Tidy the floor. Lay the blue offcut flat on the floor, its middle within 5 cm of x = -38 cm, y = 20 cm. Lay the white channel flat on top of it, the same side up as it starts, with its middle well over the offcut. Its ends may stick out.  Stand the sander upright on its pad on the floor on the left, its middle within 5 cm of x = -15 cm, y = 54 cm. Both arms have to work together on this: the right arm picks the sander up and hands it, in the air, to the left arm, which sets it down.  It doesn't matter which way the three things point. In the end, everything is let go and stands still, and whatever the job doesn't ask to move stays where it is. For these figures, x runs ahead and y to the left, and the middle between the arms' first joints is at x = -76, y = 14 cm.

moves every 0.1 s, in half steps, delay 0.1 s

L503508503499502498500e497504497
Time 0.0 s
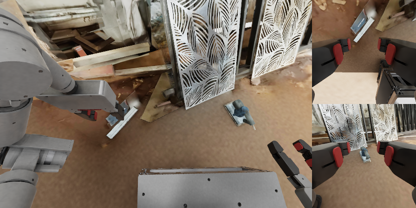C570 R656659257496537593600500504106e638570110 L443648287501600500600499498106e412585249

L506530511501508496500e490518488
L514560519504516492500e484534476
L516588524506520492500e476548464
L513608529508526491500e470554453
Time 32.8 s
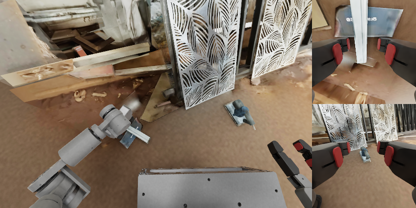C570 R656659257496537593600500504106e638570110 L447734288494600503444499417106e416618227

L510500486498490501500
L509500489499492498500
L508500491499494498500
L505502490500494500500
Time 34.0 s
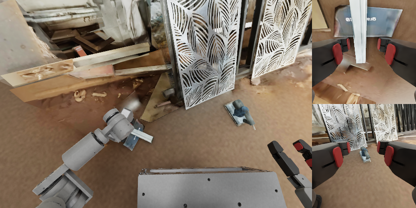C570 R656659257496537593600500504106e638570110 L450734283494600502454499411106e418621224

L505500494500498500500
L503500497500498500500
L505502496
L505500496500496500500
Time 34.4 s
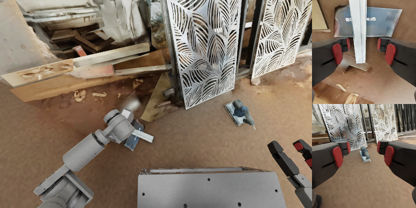C570 R656659257496537593600500504106e638570110 L451734283494600502456499410106e418621224

L505500496
L505502494
L503500497500498500500
L505500496499496498500
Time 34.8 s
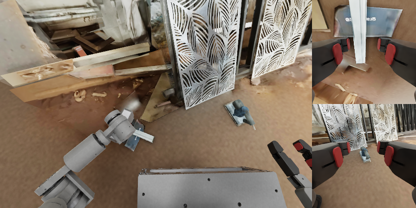C570 R656659257496537593600500504106e638570110 L451734282494600502458499409106e419621223

L505500496
L503500497
hold
hold
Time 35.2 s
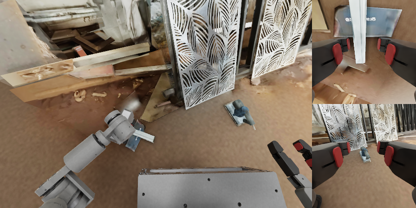C570 R656659257496537593600500504106e638570110 L452734281495600501459499409106e419622223

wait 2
L500498500
L498496501
L501496502
L501498504
L501500504
L501500504
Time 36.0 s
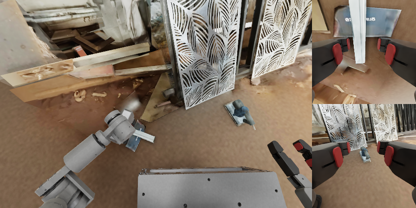C570 R656659257496537593600500504106e638570110 L453734281495600501459499409106e419622223

L502500506
L502500506
L502498506
L500498506500498500500
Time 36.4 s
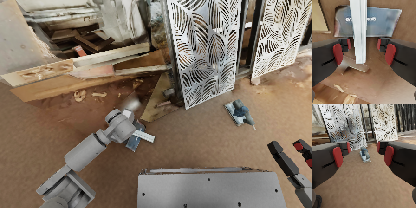C570 R656659257496537593600500504106e638570110 L453734281495600501459499409106e419621224

L500500506
L502500506
L502500506
L502500506
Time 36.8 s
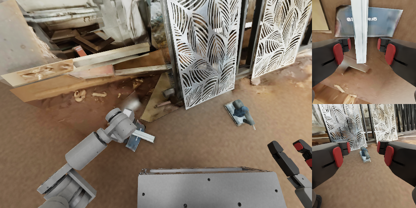C570 R656659257496537593600500504106e638570110 L453734282495600500459498409106e420621225

L502500506
L500498506
L500498506
L501500504
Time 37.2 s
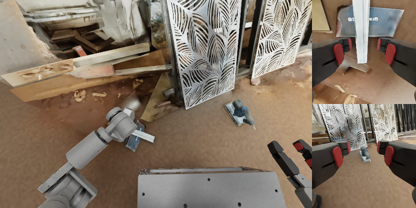C570 R656659257496537593600500504106e638570110 L453734283495600500459498409106e421621225

L502500506
L502500506
L502500506
L502500506500498500500
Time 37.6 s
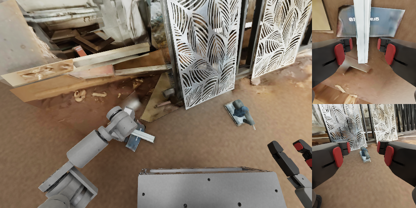C570 R656659257496537593600500504106e638570110 L454734284495600500459498409104e421621226

L502500508
L504500505
L503502501
hold
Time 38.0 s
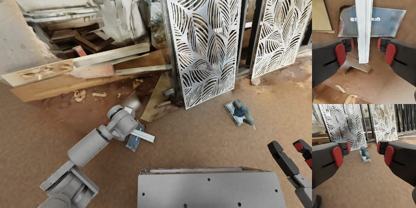C570 R656659257496537593600500504106e638570110 L454734285495600500460498408102e422620227

L503500501
L504500499500496500500
L504500499
L500500500500500500500
L500500500
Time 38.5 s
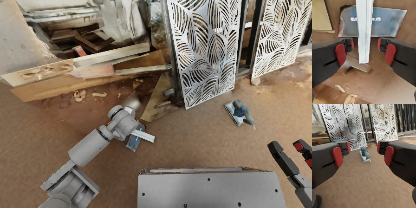C570 R656659257496537593600500504106e638570110 L454734285495600500461498408102e423621227

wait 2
L501498502
L499496503
L499494503
L499494503502498499500
L498494501
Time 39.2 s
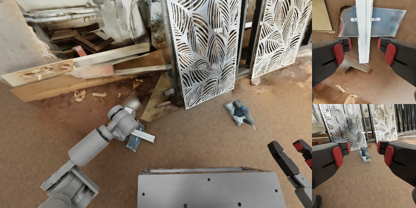C570 R656659257496537593600500504106e638570110 L455734285495600500460498408106e422621227

L498496501
L498496501
L497498503
L497500503
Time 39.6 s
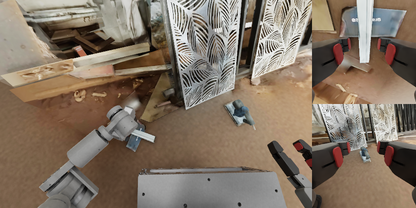C570 R656659257496537593600500504106e638570110 L455733285495600501461499408106e422621226

L497498505
L497500503
L497502503
L499504503
L498504501
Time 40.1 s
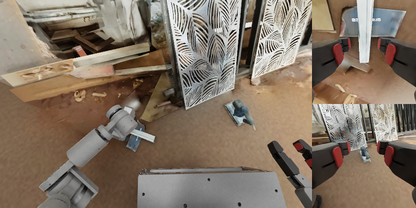C570 R656659257496537593600500504106e638570110 L455733285496600500461499408106e422620227

L498504501
hold
L500500500
hold
